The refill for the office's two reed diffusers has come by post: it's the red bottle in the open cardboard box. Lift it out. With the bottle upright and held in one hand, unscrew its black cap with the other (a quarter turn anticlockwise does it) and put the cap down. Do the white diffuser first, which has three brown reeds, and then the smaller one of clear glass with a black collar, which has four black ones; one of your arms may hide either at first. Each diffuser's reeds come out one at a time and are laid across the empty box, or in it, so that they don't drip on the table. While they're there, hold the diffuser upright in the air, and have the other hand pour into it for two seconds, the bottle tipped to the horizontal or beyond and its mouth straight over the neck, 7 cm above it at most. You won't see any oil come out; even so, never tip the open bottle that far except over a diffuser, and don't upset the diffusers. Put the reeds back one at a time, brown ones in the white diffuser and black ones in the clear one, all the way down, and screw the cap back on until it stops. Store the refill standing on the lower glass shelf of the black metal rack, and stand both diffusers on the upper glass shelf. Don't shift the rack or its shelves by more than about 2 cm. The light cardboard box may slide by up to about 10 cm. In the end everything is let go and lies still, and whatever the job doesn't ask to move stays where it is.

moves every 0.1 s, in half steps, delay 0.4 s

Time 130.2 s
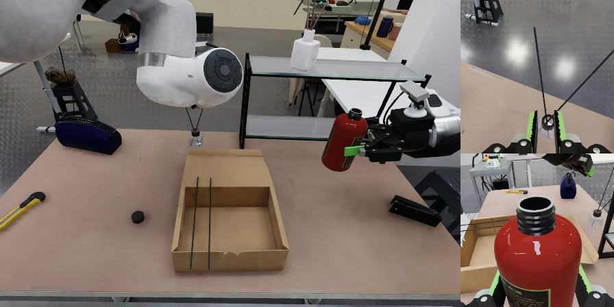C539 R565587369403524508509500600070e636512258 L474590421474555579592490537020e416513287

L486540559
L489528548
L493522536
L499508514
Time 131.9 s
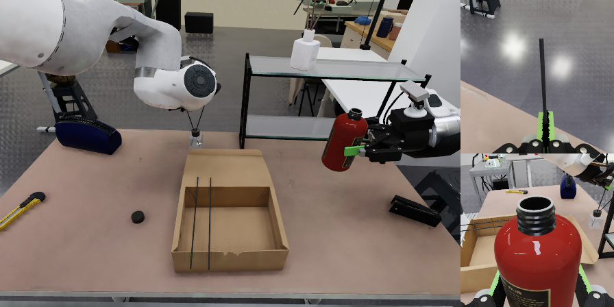C539 R565587369403524508509500600070e636512258 L464605444475556579591485540003e420522305

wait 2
L496480505504500502498
L492462507506500506498
L490444510507500505498
L488444511505500504498
L483442519
L481438523
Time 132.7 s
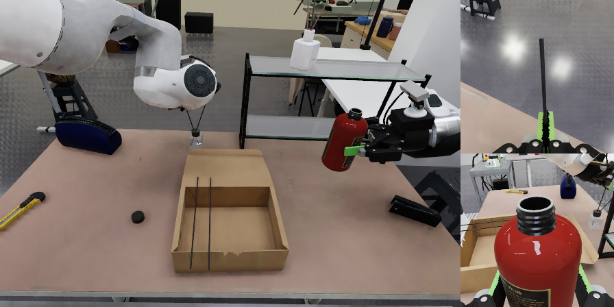C539 R565587369403524508509500600070e636512258 L464603444474555580591485540003e419522305

L486430520502502503498
L490428515505502504498
L512438481501502506498
L528450452496504509498
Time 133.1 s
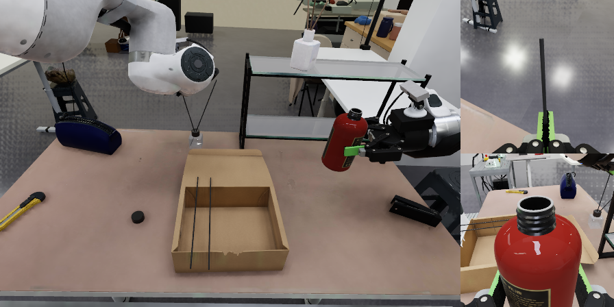C539 R565587369403524508509500600070e636512258 L461591447473551581591486539003e418520302

L551492408477508504498
L557530386461512497498
L559552378452514493498
L559544383457512493498
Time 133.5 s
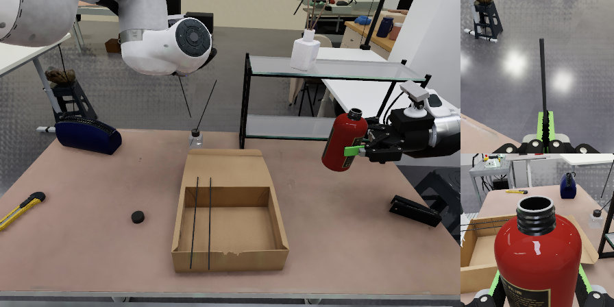C539 R565587369403524508509500600070e636512258 L461577447472549583592489537003e416517298

L563542378458512494498
L563542378456514495498
L562544379455514494498
L563542381457514493498
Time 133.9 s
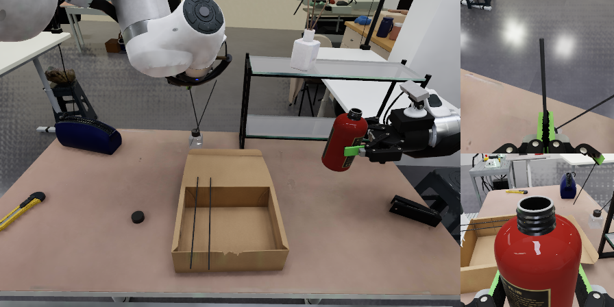C539 R565587369403524508509500600070e636512258 L473582424480569570595496531003e415513288

L564540382458514494498
L563540381458512494498
L564540382457512493498
L566540383457514493498
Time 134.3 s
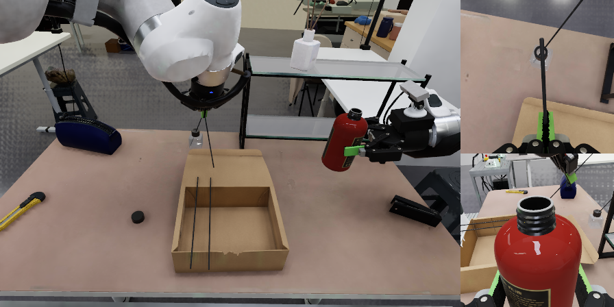C539 R565587369403524508509500600070e636512258 L486591399489588546597501523003e415511282

L566540386457514493498
L564536387459512493498
L554540406465510495498
L546544423472510495498
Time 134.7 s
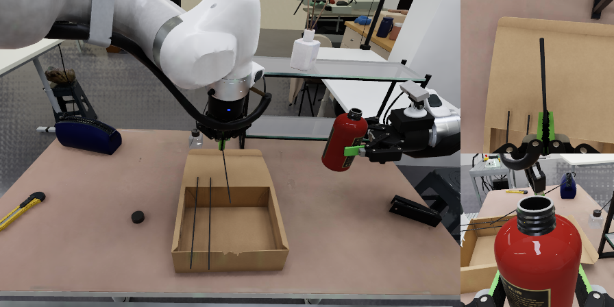C539 R565587369403524508509500600070e636512258 L499600373495598518599502513003e417511281

L529556458482506497498
L516562479491502496498
L505554497
L504540500
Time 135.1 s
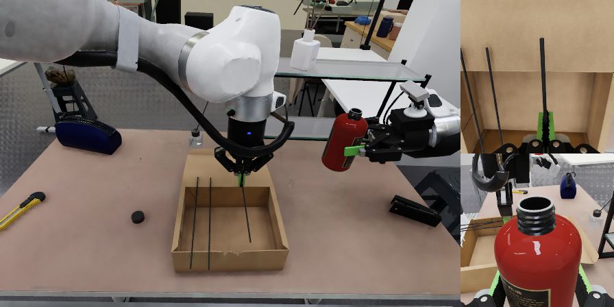C539 R565587369403524508509500600070e636512258 L511609351499600491600501505003e420513284

L504516502
L502504503
hold
hold
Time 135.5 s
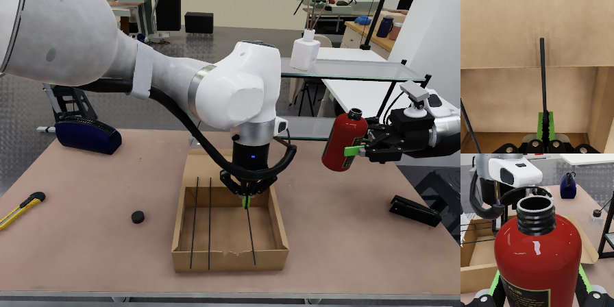C539 R565587369403524508509500600070e636512258 L513620347501599485600500503003e423515287

hold
hold
hold
hold
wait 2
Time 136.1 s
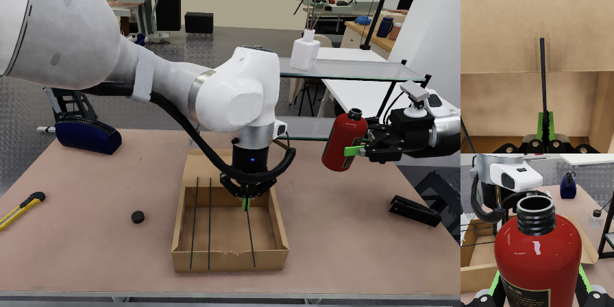C539 R565587369403524508509500600070e636512258 L513621347501599485600500503003e424515288

L502500499500500500518
L502500499500500500518
L500500500500500500515
L501500502500500500506
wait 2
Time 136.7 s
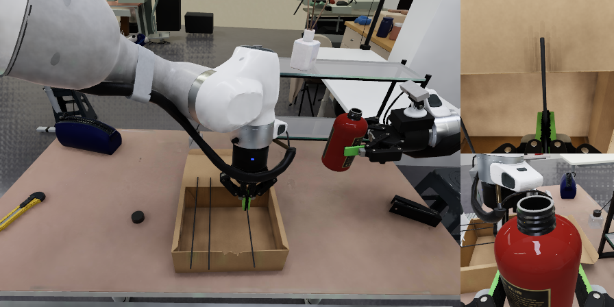C539 R565587369403524508509500600070e636512258 L513621347501599485600499503009e424515288

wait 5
L500470500
L498438501
L478408538524494505500
L459404577546490508500
L444422606564488511500
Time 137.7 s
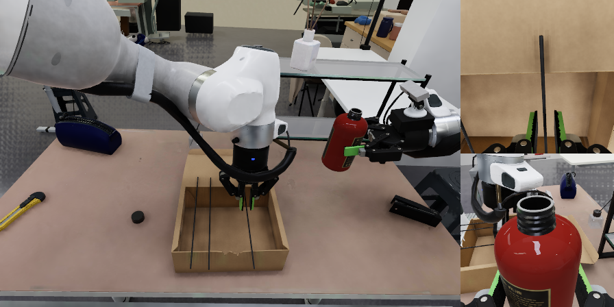C539 R565587369403524508509500600070e636512258 L514621347501599485600499503020e423515287

L441440610567486512500
L439448618570484513500
L440444616570486513500
L440440613570486513500
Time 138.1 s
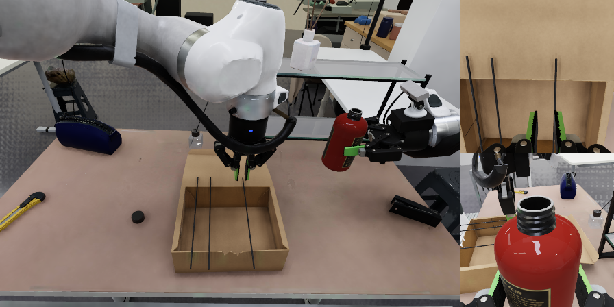C539 R565587369403524508509500600070e636512258 L508603359497600508600502508020e419512281

L444444611569486511500
L455454593556490509500
L462462578545492506500
L474474552530494504500
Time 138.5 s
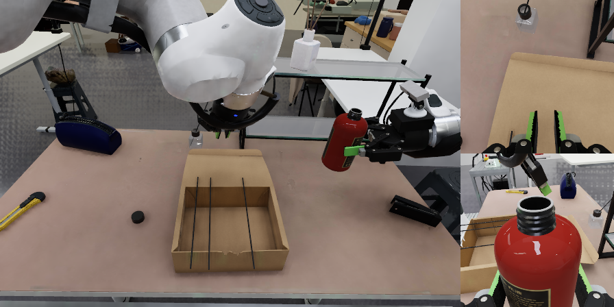C539 R565587369403524508509500600070e636512258 L496590383485583554598505520020e415510275

L482482536523496503500
L493492516510498501500
L496498505
hold
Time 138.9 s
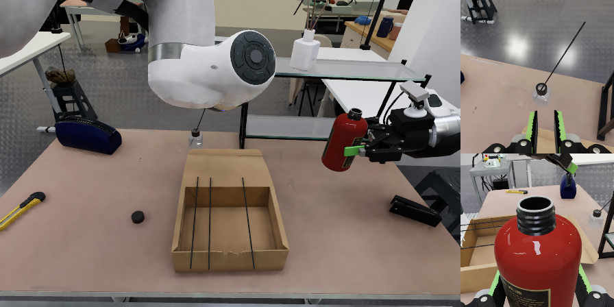C539 R565587369403524508509500600070e636512258 L487580401476556579596501528020e414510277

hold
hold
L494518522498520508500
L490532547495542515500
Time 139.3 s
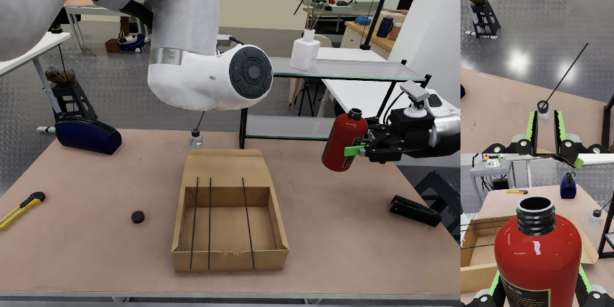C539 R565587369403524508509500600070e636512258 L485579404474550583595500530020e415510278

L479552572492560518500
L477554580491566521500
L487558581493562520500
L492558583495558519500
L504548579496542514500
L508544569498526508500
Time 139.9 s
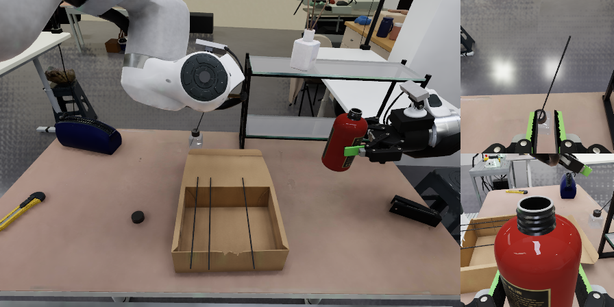C539 R565587369403524508509500600070e636512258 L483586414495552585599513498020e413511282

L515540563500510504500
L521540560
L515530549
L510522538
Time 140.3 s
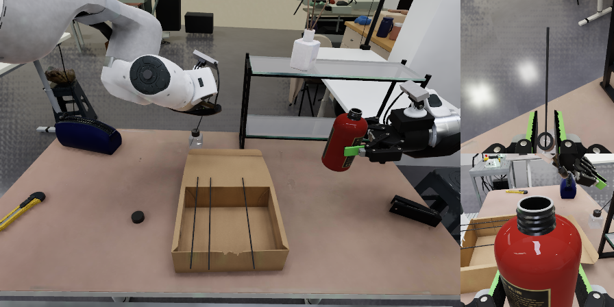C539 R565587369403524508509500600070e636512258 L481597430519556581590524463020e413516297

L505508516
L501500506
hold
hold
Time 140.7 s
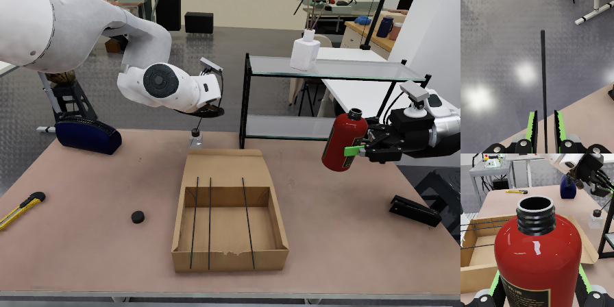C539 R565587369403524508509500600070e636512258 L484605441520557580589524460020e416523309

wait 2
L499500498500502500480
L499500498500502500480
L500500500500500500483
L500500500500500500493
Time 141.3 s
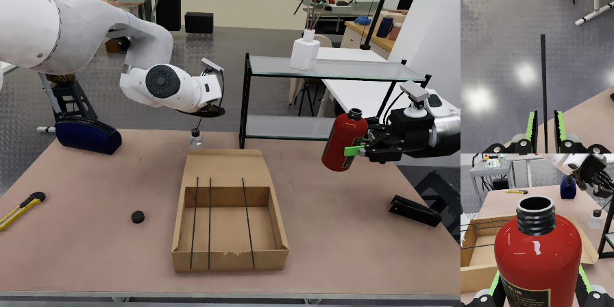C539 R565587369403524508509500600070e636512258 L484606443520556580588525460020e416525310

hold
hold
hold
hold
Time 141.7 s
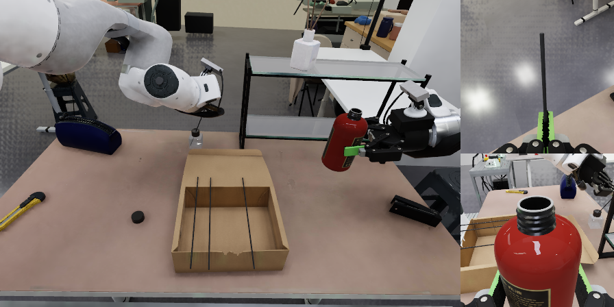C539 R565587369403524508509500600070e636512258 L484606443521556580588525460002e416525310

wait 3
L504482502502500496498
L506464506505500493498
L510446510505500493498
L511448512504500495498
L518446515
L522440518
L521434516501498497498
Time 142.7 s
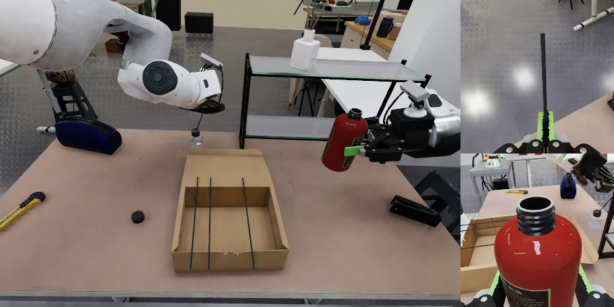C539 R565587369403524508509500600070e636512258 L485601443523554581589523460003e416524310

L517434513502498496498
L508432491505498493498
L502430471503496489498
L507470420490490499498
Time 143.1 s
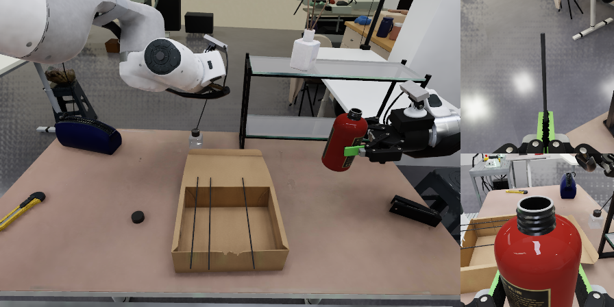C539 R565587369403524508509500600070e636512258 L489588446524552582589522460003e415523308

L518512383477484509498
L527542359470482515498
L524528366471482514498
L519530373469482511498
